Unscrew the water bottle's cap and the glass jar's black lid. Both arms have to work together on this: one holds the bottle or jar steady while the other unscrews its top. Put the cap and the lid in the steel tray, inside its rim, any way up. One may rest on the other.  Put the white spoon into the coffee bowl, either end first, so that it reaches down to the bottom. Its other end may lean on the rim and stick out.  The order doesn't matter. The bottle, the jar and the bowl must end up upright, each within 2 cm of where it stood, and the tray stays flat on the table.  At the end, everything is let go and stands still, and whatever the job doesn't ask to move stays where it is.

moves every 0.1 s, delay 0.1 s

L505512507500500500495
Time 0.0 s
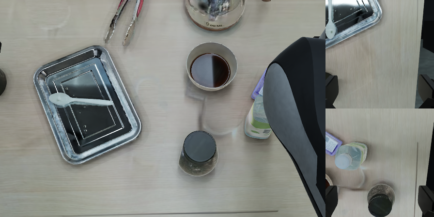C570 R556651304500600500499500400085e554567186 L430652302501600498499498400085e429567186

L510524514500501500495
L514535520
L518544523
L521549524499501500500
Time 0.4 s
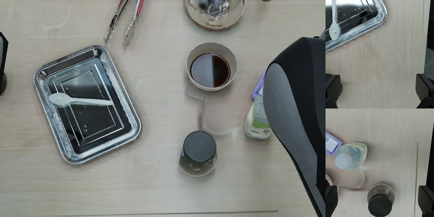C570 R556651304500600500499500400085e554567186 L432656306501600499498499400080e429565190

L521548524
L521547524
L521547524499501499500
L520545524
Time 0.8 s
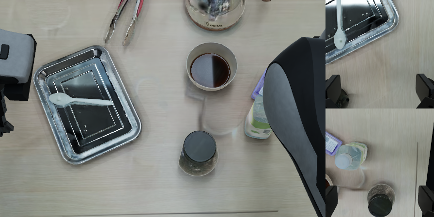C570 R556651304500600500499500400085e554567186 L436668313500600499496499400080e429561202

L521545524
L521545525500500500500
L521544526
L522544527499500500500
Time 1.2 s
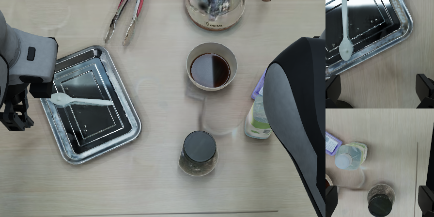C570 R556651304500600500499500400085e554567186 L441680319500600500495500400080e430559216

L521545528499501499500
L520545528
L520546529
L520547529499501500500
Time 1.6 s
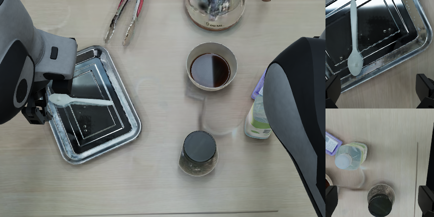C570 R556651304500600500499500400085e554567186 L446691325501600500493500400080e432559231

L520546528
L519547527
L517545525
L514541522500501501500
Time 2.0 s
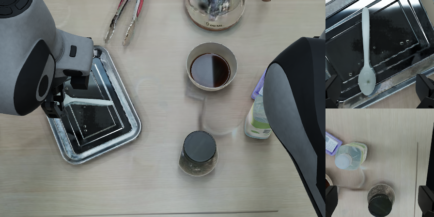C570 R556651304500600500499500400085e554567186 L450703332501600499493499400080e433563247

L510537516
L507532511
L505527507
L503520505
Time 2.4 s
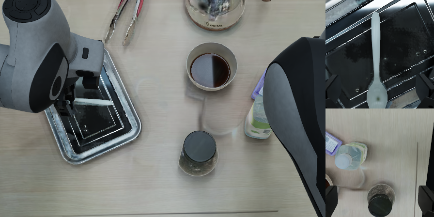C570 R556651304500600500499500400085e554567186 L453712335501600499492499400080e434567257

L502517504
L501515503
L501515503
L501516502
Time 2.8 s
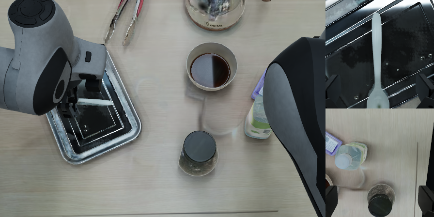C570 R556651304500600500499500400085e554567186 L453716335501600499492499400080e435569261

L501516502
L500516502
L500513503
L500510503
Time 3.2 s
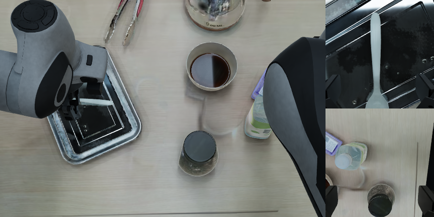C570 R556651304500600500499500400085e554567186 L453719335501600499492499400080e435570263

L500507503
L501506503
L501505503
L501505503
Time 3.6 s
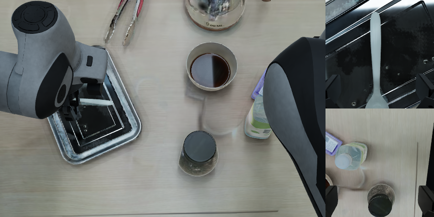C570 R556651304500600500499500400085e554567186 L453720335501600499492499400080e435570264

L500505503
L500504502
L500503501
hold
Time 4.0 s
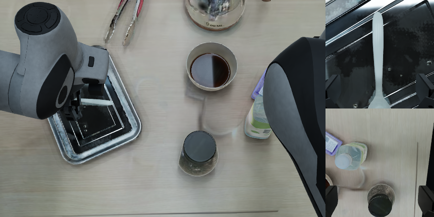C570 R556651304500600500499500400085e554567186 L453721336500600499492499400080e436571265

hold
hold
hold
R504513504500502508500 L498502499500500500460
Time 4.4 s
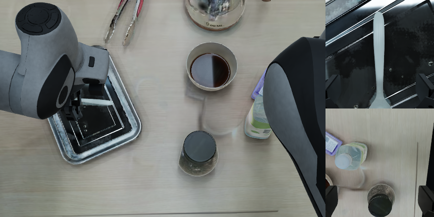C570 R556651304500600500499500400085e554567186 L453721336500600499492499400080e436571265

R508526509500503516500 L497505499500499500460
R512539513500504524500 L497505499500499500460
R514548514500505527500 L498504498500500500460
R513552516500505528500 L499502498500500500460
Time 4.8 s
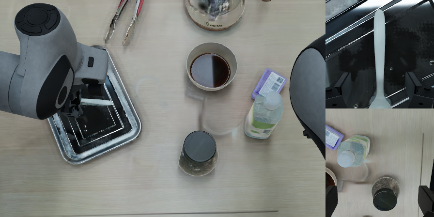C570 R559656306485599501495501400085e557565189 L453722336500600499493499400054e436572266

R512552517500504527500 L500501498500500500460
R510551518501504527500 L500500499500500500460
R511550518501504527500 L500499499500500500470
R511550519502504526500 L500499499500500500479
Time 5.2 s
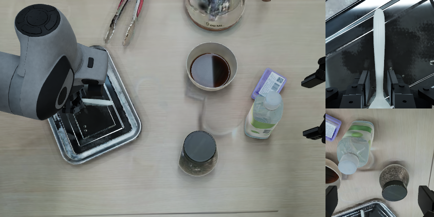C570 R563670309457590504489499401085e562562203 L453722336500600499493499400016e436572266

R513549520502504525500 L500499499500500500488
R514551520502504524500 L500499498500500500491
R513552518502503525500 L500498498500500500491
R511550515502502523500 L504484499500500499491
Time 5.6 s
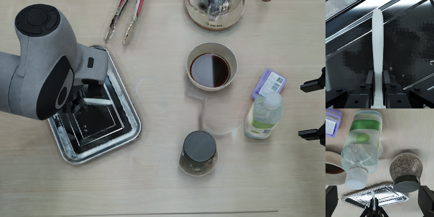C570 R565682313434574511482499402085e566560223 L453722336500600499493499400008e436572266

R511548514502501521500 L508470500500500498491
R510544512502500517500 L510460500
R509541510502500517500 L522458500499501494491
R509538509503501517500 L531460501498501491491
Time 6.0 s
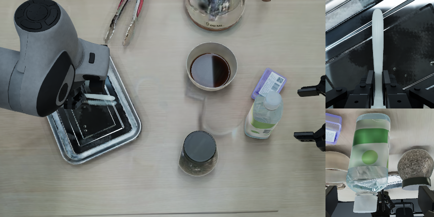C570 R566692316421560516479498402085e565563247 L454719337501600501492501400008e436570263

R508537509503502518500 L539465502497502489491
R507530507502501514500 L529476501496503491491
R505521505502500509500 L530478502496503491491
R503512505501499505500 L532478504496503490491
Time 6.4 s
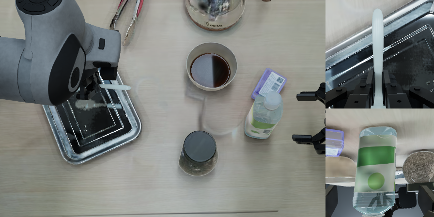C570 R569702317413546519477496403085e567574267 L465708339509600501492502400008e436567257

R500504505501499503500 L538476505496503488491
R499500505502499503500 L531479504497503491491
R499499504502500503500 L533479504497503490491
R500501502 L536478504497504489491
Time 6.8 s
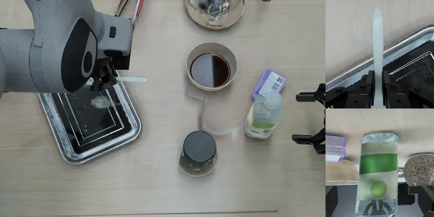C570 R569704318412544518478496403085e568577271 L474704341516599500491502400008e437567257

R501503500 L542476505496504487491
R501503499 L533481504496504490491
R500502499 L536483505496504489491
L539486506496504488491
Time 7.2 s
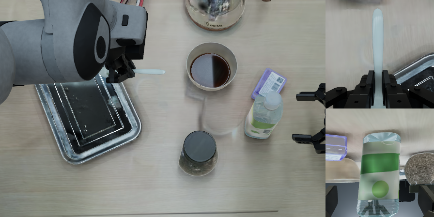C570 R569704319411542519478497403085e569578272 L484699343524597499490502401008e438567257

L546486508496504487491
L551489509496504486491
L554491510496504485491
L555492511496504485491
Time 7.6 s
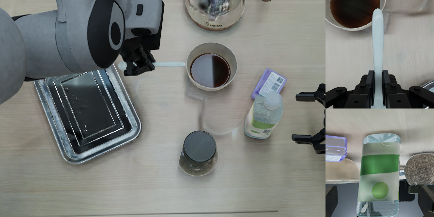C570 R569705319411542519478497403085e569578272 L494695345532595498489502401008e439568258

L541495509496504488491
L541496509496504488491
L544496510496504487491
L549496510496504486491
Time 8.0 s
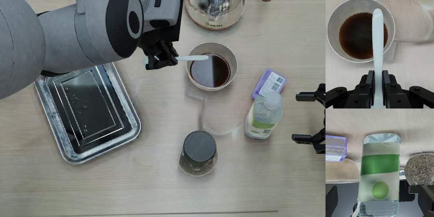C570 R569705319411542519478497403085e569578272 L508694348542591496487501401008e440571264

L543496508496504488491
L539496508497504488491
L535496507497504489491
L533495506497504490491
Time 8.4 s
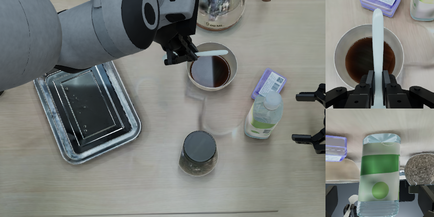C570 R569705319411542519478497403085e569578272 L518694350549587494486501401008e441574269

L530495505497504490491
L527494504498503491491
L523494504498503492491
L521494503498503492491
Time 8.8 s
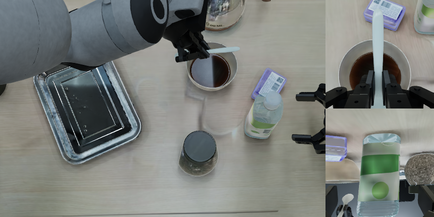C570 R569705319411542519478497403085e569578272 L524694352553584492485500401008e442577272

L520494503498503493491
L520494502498503493491
L520493502498503493491
L517493501498503493491
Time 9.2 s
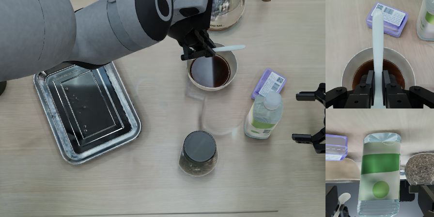C570 R569704319411542519478497403085e569578272 L527694353555583492485500401008e442578274

L514493500498503494491
L511493500499503494491
L510493499499503495491
L510493499499503495491
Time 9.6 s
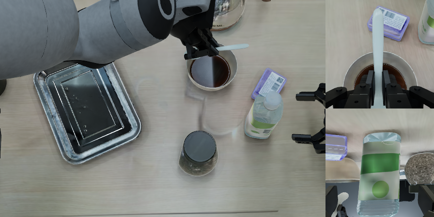C570 R569704319411542519478497403085e569578272 L528694353556582491484500401008e443579275

L510493499499503495491
L508494500499502496491
L505496500499501497491
L502498500
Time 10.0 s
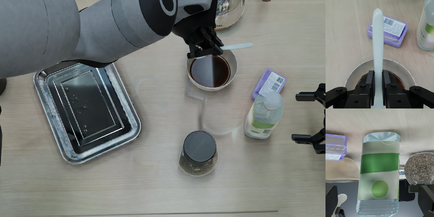C570 R569704318411542519478497403085e569578272 L531693353558581490483500402008e443580275

hold
hold
hold
hold
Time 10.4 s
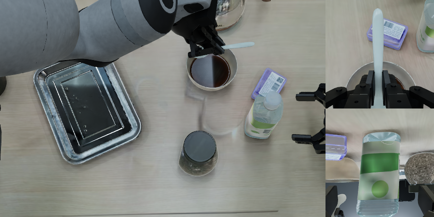C570 R569704318411542519478497403085e569578272 L531693353559580489482500402008e442580276

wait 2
L506513498
L513525497
L518534497
L517531500
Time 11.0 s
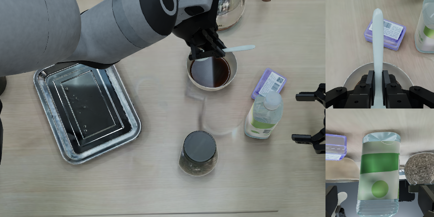C570 R569704318411542519478497403085e569578272 L532694352560579488482499402008e442581276

L515530503
L511526505
L508523506503499501491
L507519505503499501491
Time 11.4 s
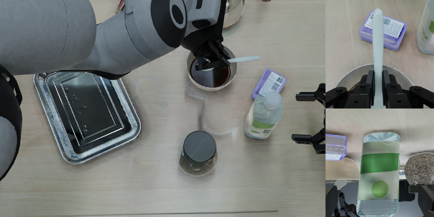C570 R569704318411542519478497403085e569578272 L536704350560579487481497402008e445586281

L505517505503499501491
L504514505503499501491
L502513505503499501491
L502513504503499501491
